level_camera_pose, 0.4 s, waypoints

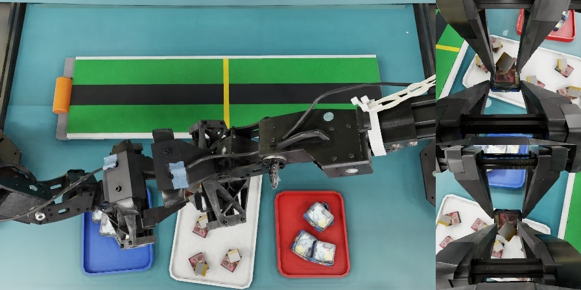R -43 575 101, -52 85 -9, -20 -1 98, 25. L -69 593 96, 79 59 15, 20 -1 -98, 42. Camera 685, 0 96 28, 100 0 0
R489644275448585491480499598025 L483648274579559515520499402042

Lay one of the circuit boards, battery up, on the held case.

R488643275447584490480499598000 L483648274579559515520499402001
